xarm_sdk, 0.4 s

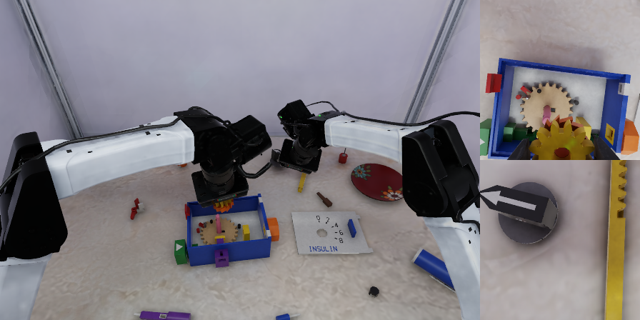R 504 -142 81, 51 4 -86, -24 -95 -19, 36. L 313 52 161, 42 1 -91, 26 -96 11, 47. Camera -169 10 665, 77 0 -64, 0 -100 0
right.set_servo_cartesian([503.9, -141.7, 80.8, -167.7, -28.8, -20.0])
right.set_gripper_position(322)
left.set_servo_cartesian([312.5, 52.1, 160.7, 173.0, -24.1, 18.3])
left.set_gripper_position(421)

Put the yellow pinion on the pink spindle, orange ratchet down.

right.set_servo_cartesian([512.2, -169.5, 67.6, -177.1, -29.5, -19.2])
right.set_gripper_position(311)
left.set_servo_cartesian([313.1, 62.7, 139.1, 179.5, -27.7, 17.7])
left.set_gripper_position(365)
